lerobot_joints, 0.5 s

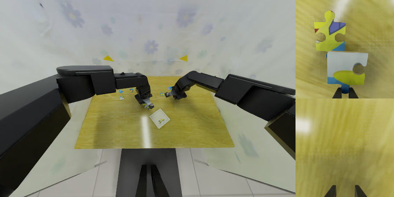R joints -52 32 78 -71 -23 61 48, 537 -195 46, 2 0 -100, 95 30 2, 17. L joints 60 -14 -94 74 0 -70 -25, 499 46 46, 0 0 -100, -54 84 0, 6. Torso joints 40. Base. Camera 218 25 596, 49 -1 -87, 0 -100 1
{"right_j1.pos": -52.3, "right_j2.pos": 32.2, "right_j3.pos": 77.6, "right_j4.pos": -71.0, "right_j5.pos": -23.2, "right_j6.pos": 61.0, "right_j7.pos": 48.1, "right_grip.pos": 17, "left_j1.pos": 59.9, "left_j2.pos": -13.7, "left_j3.pos": -93.7, "left_j4.pos": 74.2, "left_j5.pos": 0.0, "left_j6.pos": -70.5, "left_j7.pos": -24.8, "left_grip.pos": 6, "t1.pos": 39.6, "forward.pos": 0.0, "left.pos": 0.0, "turn_left.pos": 0.0}

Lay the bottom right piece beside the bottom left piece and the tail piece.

{"right_j1.pos": -48.9, "right_j2.pos": 33.7, "right_j3.pos": 79.5, "right_j4.pos": -85.3, "right_j5.pos": -24.9, "right_j6.pos": 59.3, "right_j7.pos": 55.6, "right_grip.pos": 18, "left_j1.pos": 66.1, "left_j2.pos": -18.6, "left_j3.pos": -103.2, "left_j4.pos": 74.4, "left_j5.pos": -16.1, "left_j6.pos": -64.0, "left_j7.pos": -0.8, "left_grip.pos": 3, "t1.pos": 39.6, "forward.pos": 0.0, "left.pos": 0.0, "turn_left.pos": 0.0}
